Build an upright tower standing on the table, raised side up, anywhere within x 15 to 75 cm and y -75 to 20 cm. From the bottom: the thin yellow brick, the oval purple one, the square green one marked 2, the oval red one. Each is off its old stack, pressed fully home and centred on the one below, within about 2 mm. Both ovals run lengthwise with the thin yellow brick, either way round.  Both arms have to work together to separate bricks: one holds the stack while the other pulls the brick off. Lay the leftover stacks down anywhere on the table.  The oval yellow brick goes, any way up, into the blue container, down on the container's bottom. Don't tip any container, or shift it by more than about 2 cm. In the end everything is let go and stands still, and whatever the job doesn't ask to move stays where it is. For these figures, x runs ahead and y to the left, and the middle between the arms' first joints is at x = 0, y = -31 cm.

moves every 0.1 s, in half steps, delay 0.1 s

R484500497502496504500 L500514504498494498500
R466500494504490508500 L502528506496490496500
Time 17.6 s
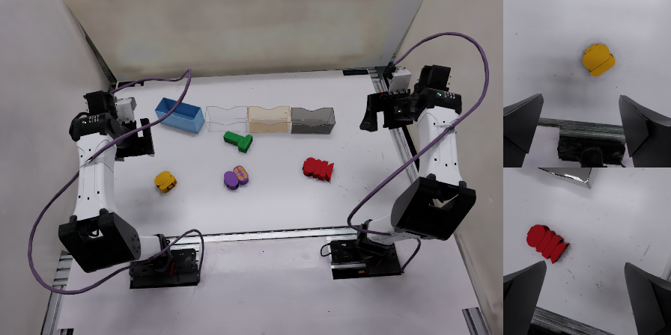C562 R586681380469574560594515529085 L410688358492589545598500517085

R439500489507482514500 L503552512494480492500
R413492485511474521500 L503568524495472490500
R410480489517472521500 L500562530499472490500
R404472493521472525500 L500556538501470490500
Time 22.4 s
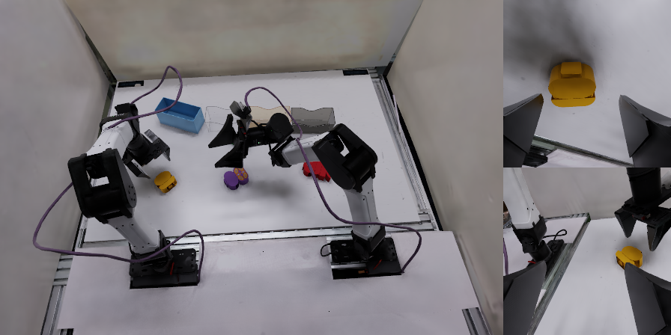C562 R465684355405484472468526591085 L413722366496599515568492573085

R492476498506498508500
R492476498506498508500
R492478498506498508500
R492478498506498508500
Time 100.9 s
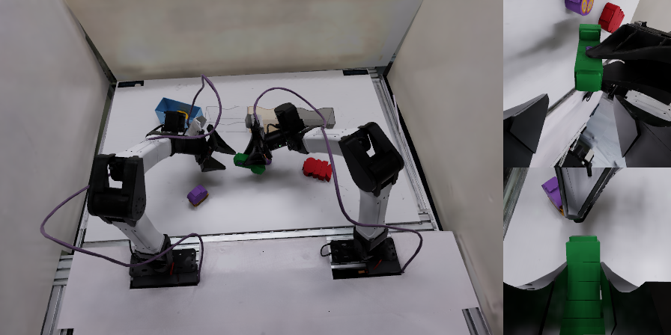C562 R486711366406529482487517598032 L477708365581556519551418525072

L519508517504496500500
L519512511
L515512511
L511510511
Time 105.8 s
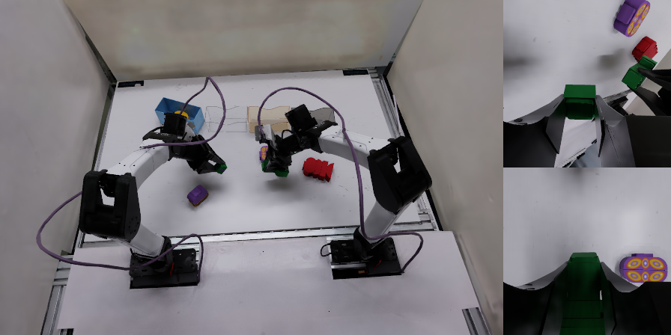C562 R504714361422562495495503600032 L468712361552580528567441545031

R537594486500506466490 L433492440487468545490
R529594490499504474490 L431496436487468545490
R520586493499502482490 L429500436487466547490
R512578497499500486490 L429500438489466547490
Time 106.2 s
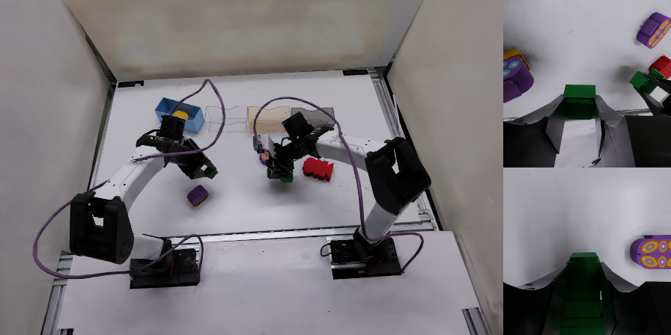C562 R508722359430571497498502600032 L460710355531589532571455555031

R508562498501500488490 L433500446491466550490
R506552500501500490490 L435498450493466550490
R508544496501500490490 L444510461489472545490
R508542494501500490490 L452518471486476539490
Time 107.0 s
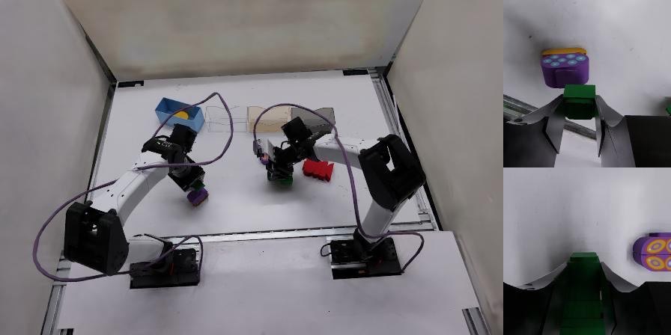C562 R508726360430572498498501600032 L449714346495597526570485570031

R509538490497500490490 L486508491491496510490
R511538491497500490490 L488510491489496509490
R511538491497500490490 L488510491489496509490
R511540491497500488490 L488508491492496508490
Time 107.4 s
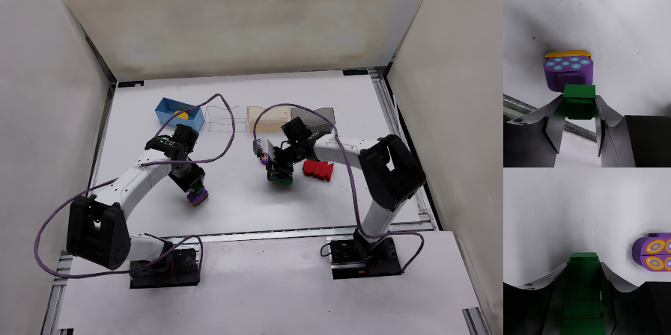C562 R508726360430572499498500600032 L449716346493597522569489571031

R511540491497500488490 L488504491494496508490
R511540491497500488490 L490498493496496508490
R511540491497500488490 L490498493496498506490
R511540491497500488490 L490498493496498506490
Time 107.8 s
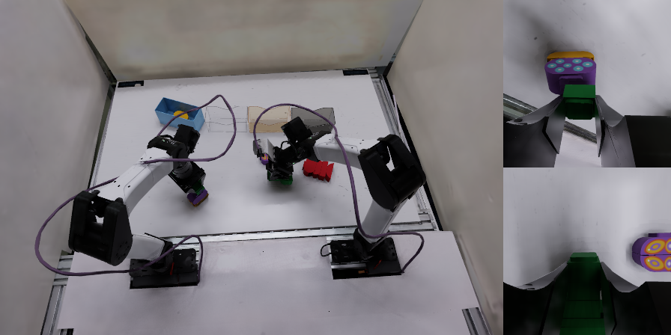C562 R508726360430572499498500600032 L448718345492598520569491572031

R511534491497498490490 L490496493496498506490
R508522492498498494490 L490494493496498506490
R504508498 L490494493498498506490
L490494493498498506490
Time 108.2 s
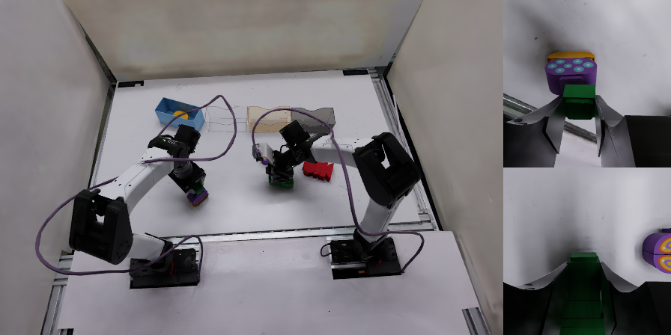C562 R509731359433575497498502600032 L448718345492598519569492572031

L490494493498498506490
L490494493498498506490
L490494493498498506490
L490494493498498506490
L492494496
L494494498
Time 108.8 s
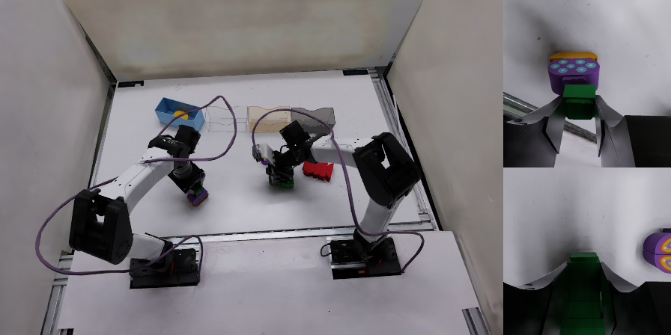C562 R510731359434575497498502600032 L448718345490598518569494572031

L498492500
L500492504
L500492504
L502492506
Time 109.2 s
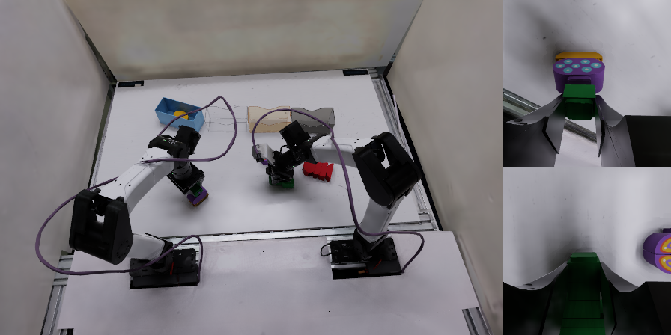C562 R510731359434575497498502600032 L447718344489598517569495572031

L502492506
L502492506
L502492506
L502492506
L502492506
L502492506
L502494504
L502496502
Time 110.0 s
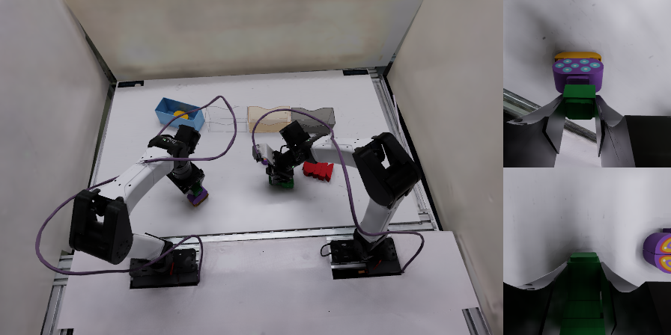C562 R510731359434575497498502600032 L447718344489598518569495572031

hold
hold
R500500500500502500526 L498498502
R500500500500502500526 L496500502
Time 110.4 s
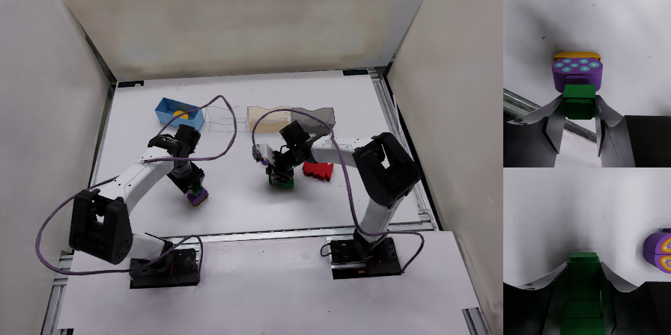C562 R510731359434575497498502600033 L447717344489598518569495572031

R500500500500500500522 L494500504
L492500504
R506490500 L494500504
R514482501 L496500502
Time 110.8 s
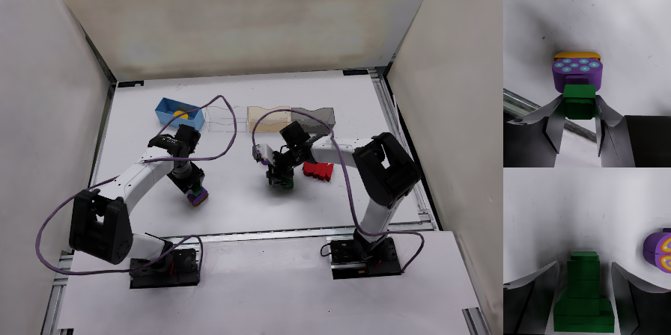C562 R510731359434575497498502600057 L447717344489598518569495572031

R530464500500502500500 L496500502
R546448499 L496500502
R568438508504510498500 L496500502
R581442513506514496500 L496500502
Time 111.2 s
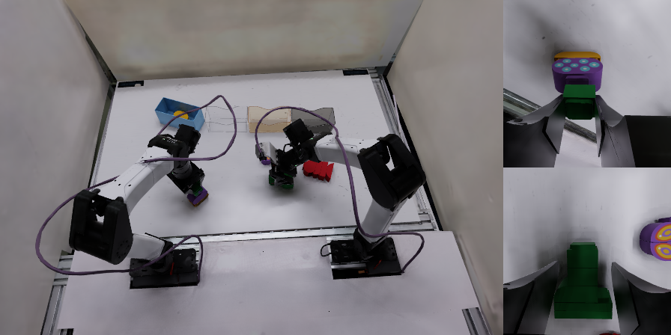C562 R513728360434575499499500600057 L447717344489598518569495572031

R564462504504512496500 L496500502
R570478506502514494529 L496500502
R573484512502516492529 L496500502
R579482518504518492521 L496500502
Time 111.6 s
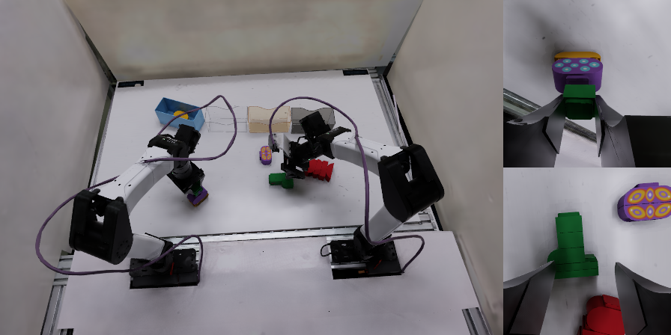C562 R523721363434575508506495600074 L447717344489598518569495572031

R583474529508518492500 L496500502
R581470528508518492500
R575472524506516492500
R571476524508518492500
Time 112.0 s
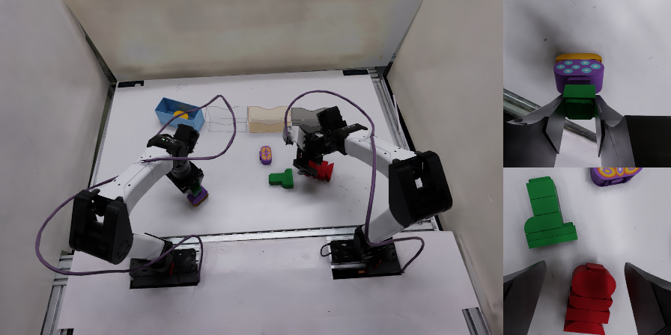C562 R535718369437576519517490598085 L446717345488598518569495572031

R561474523510518493500
R553474523510518493500
R541480516508514494500
R532496510502512494500
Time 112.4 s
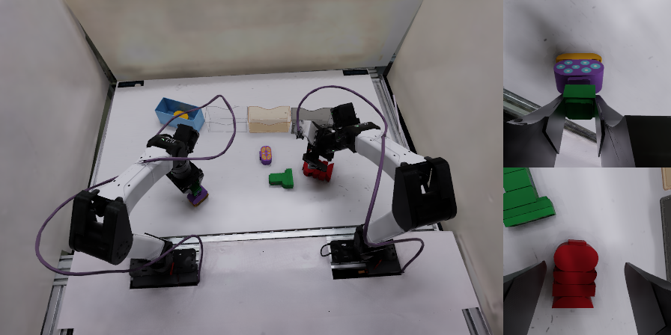C562 R543716373442576528525484595085 L446717345489598518569495572031

R524508503498510494500
R520514501496510496500
R518518499496510496500
R514512501496510498500
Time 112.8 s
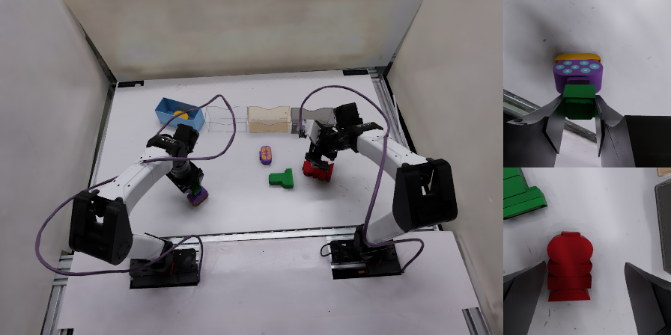C562 R546716373445578530528483595085 L446717345489598518569494572031

R510514503496508498500
R508514502494506500500
R506520500492506500500
R506520500490506499500
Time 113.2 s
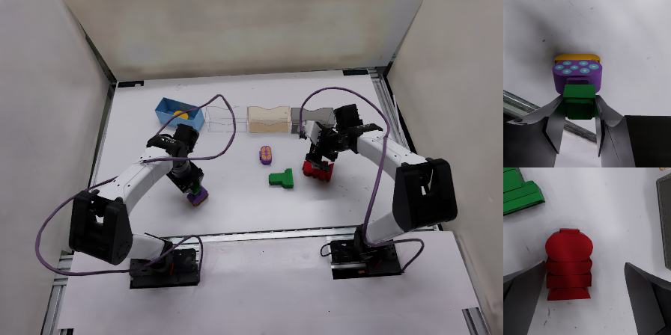C562 R547718374446578531529483594085 L446717345489598519569494572031

R506516500492506500500
R506510500494506500500
R506504500496506500500
R506502500496506500500
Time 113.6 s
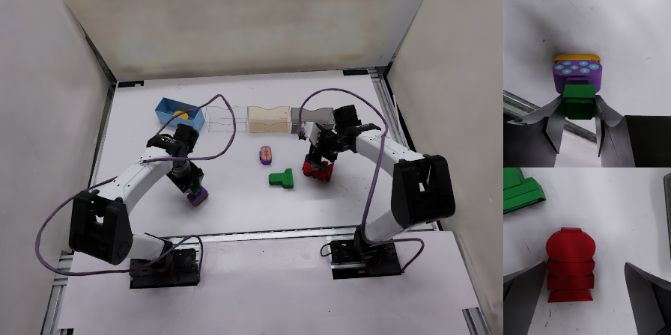C562 R547720373446579529529485595085 L446717345489598518569494572031

R504504500496506500500
R504504500496506502500
R504502500496506502500
R504502500496506502500
R504502500496506502500
R504504500496506502500
R504502500496506502500
R504502500496504502500
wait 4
L500504500498500502490
L500508498496500504490
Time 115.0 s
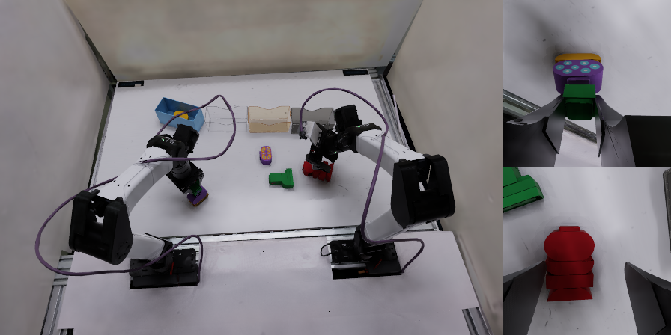C562 R548720374447580529530486594085 L446717345489598518569494572031

L498512498494500504490
L498518498492500506490
L498520496490500505490
L498522496490500505490
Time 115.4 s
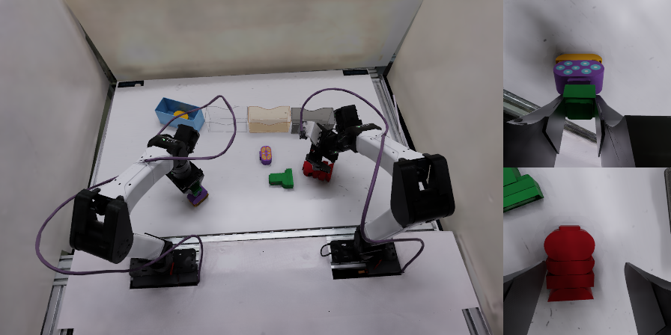C562 R548720373447580529531486594085 L446718344488598517569496572031

L498520496490500505490
L498520496490500505490
L496520492490500505490
L497520490490500505490
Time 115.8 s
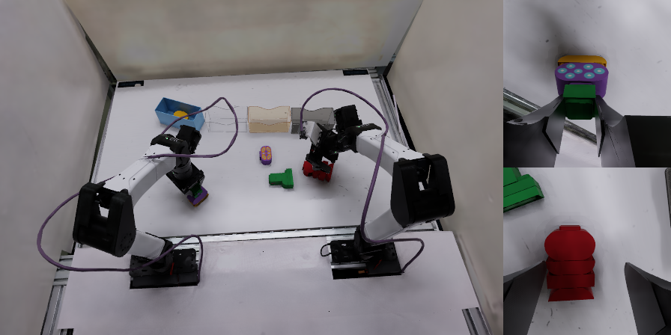C562 R548720373447580529531487594085 L446720344487598513569499572031

L493522486486500507490
R498498502 L491528481483500509490
R498496504 L491530477481500509490
R498498504 L491530475481500509490
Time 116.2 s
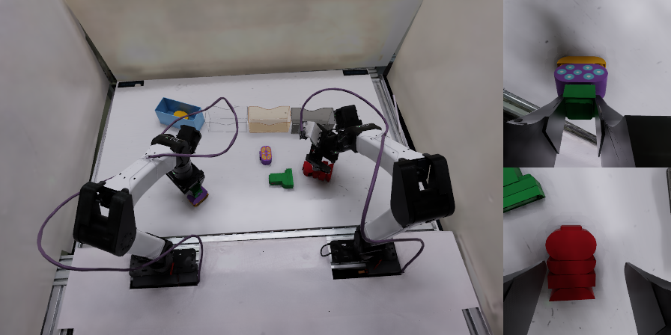C562 R548720373447580528531487594085 L446721344487598513569500572031

R498498504 L490532471479500509490
L486530467479500511490
L484534461477500511490
L482536457475500513490
L481540453471500512490
L479544449469500514490
L500500500500500500490
L500500500500500500490
L498504498
L498506494
R500508498498500498500 L498506494496500502524
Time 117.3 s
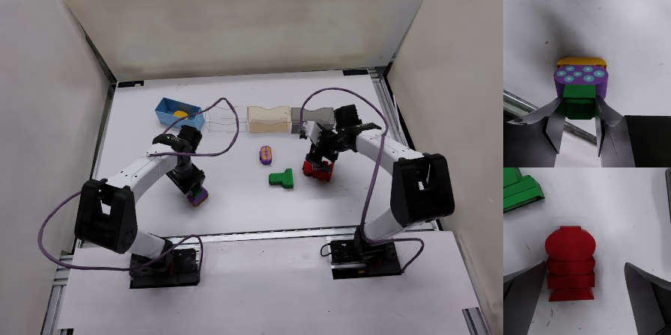C562 R548720373447580528531487594085 L446722344487598512569501572031

R498516496496500498500 L498506494496500502524
R498532492490500497500 L498504496496500502521
R501544488486500495500 L498504496
R501550486486500495500 L498494496
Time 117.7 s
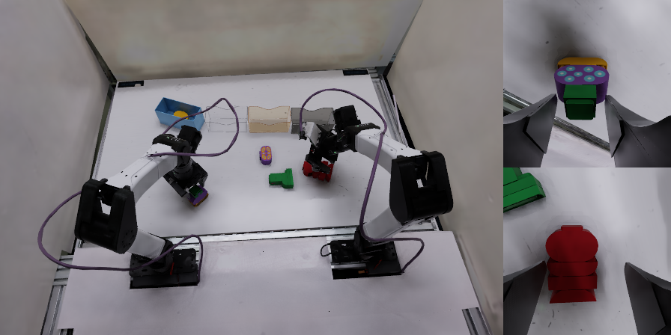C562 R548723373447581526531490594085 L446722344486598512569501572053

R501548486486500495500 L498486496
R503542486488500495500 L500460498
R503540486488500495500 L500436498
R503534486490500495500 L504418504500506494500
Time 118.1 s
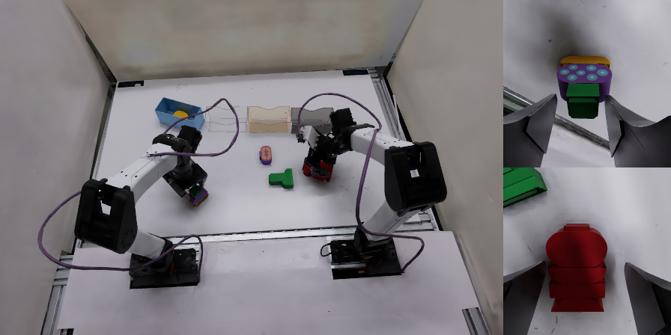C562 R548729371449583520532497595085 L446721343486599510569503572053

R503528488492500496500 L508414504501512488500
R501518490 L514430499497522478531
R500512492 L522448495496530470531
R500510494 L536462498496538464521
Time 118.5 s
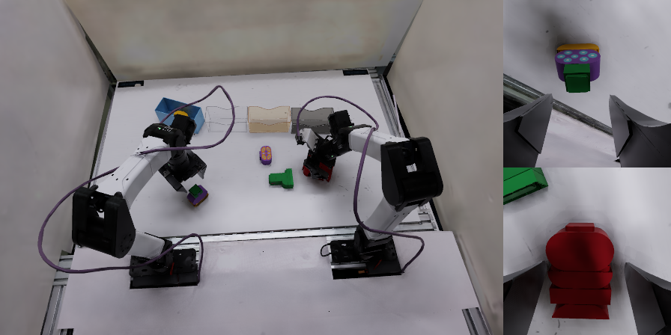C562 R548732371449585516532501595085 L447711345493599512572496570073

R500508494 L548468503500542462500
R500510492 L564468510504546460500
R500508492 L573470518508546458500
R500508492 L581474526510544457500
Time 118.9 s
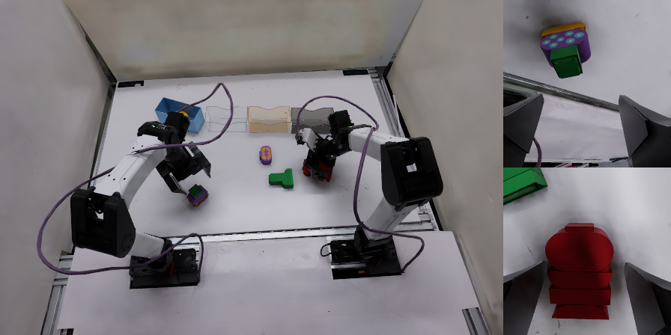C562 R548732371449585517532501595085 L452708344511599509581486557084

R502510492 L588478531512544457500
R502510492 L596482533512544457500
R500508492 L602480536517544455500
R500510492 L610476538519546455500
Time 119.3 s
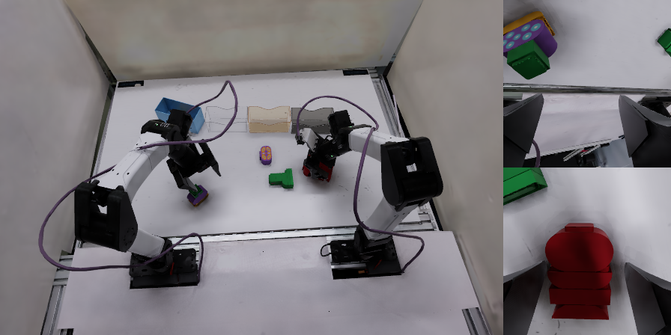C562 R548732371449585517532501595085 L461708346530595507585470543084

R500508492 L614476538519546453500
R502510492 L616472538521546453500
R502510492 L618470539521546453500
R500508492 L618466537523546451500
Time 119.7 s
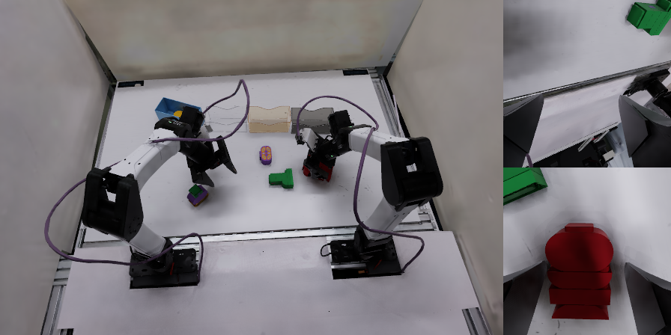C562 R548732371449584517532501595085 L474708349548588504584453526084

R500508492 L618462537523546451500
R502510492 L614460532523546451500
R500510492 L607458530523542453500
R502508492 L589460523520536459500
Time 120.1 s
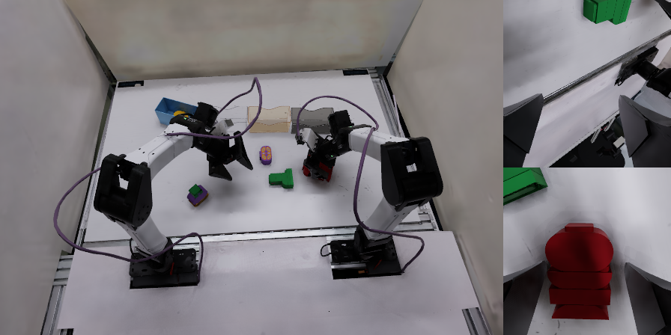C562 R548732371449584517532501595085 L488707353563578499577437508084

R500510492 L577458518520532463500
R502510492 L569458518518528467500
R500510492 L563458516516526469500
R500508492 L559462513514524473500
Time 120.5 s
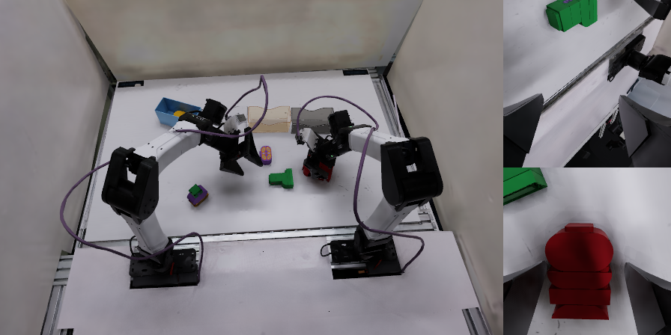C562 R548732371449584517532501595085 L496704355572569496569428496084

R500508492 L551466511513522475500
R502510492 L544470508511520479500
R500510492 L542470506511518481500
R502510492 L542470506511518481500
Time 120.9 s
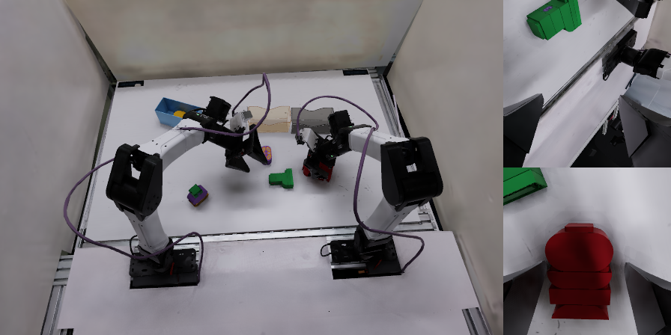C562 R548732371449584517532501595085 L500702356576564494564424490084

R502508492 L544470506511520481500
R502508492 L544470508511520481500
R500508492 L538474506509516482500
R500510492 L532476504509514484500
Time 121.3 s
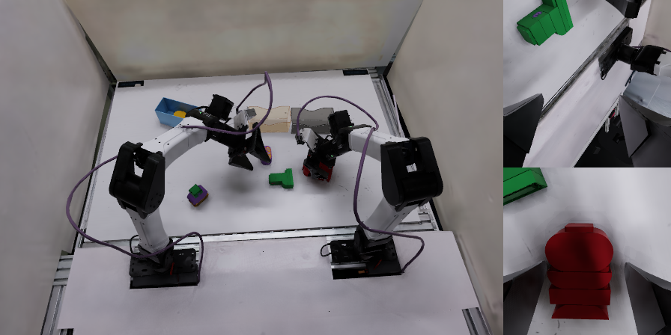C562 R548732371449584517532501595085 L502701357578562492560421486084

R502510492 L528478502507512486500
R502510492 L526480501507512488500
R502510492 L526480501507510488500
R500508492 L526480501507510488500
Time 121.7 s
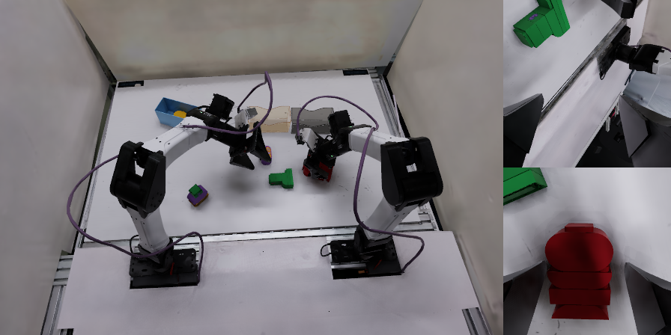C562 R548732371449584517532501595085 L503701357579561491559421485084

R500508492 L526480501507510488500
R502508492 L526482499507510488500
R502508492 L526482499505510490500
R502508492 L524482499505510490500
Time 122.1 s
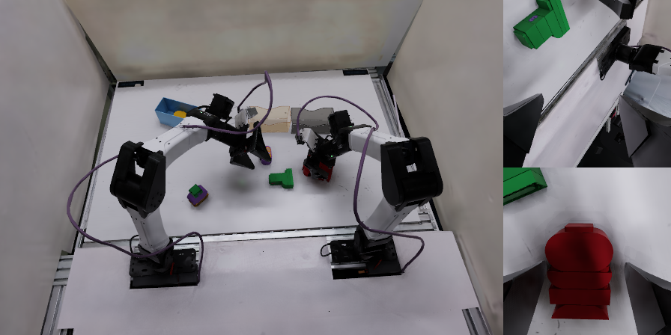C562 R548732371449584517532501595085 L503701357579560492559421485084

R500508492 L524482499505510490500
R500510492 L524482499505510490500
R502508492 L524482499505510490500
R502508492 L524482499505510490500
R502510492 L524482499505510490500
R503510490 L522484499505508490500
R503510490 L514488501504506492500
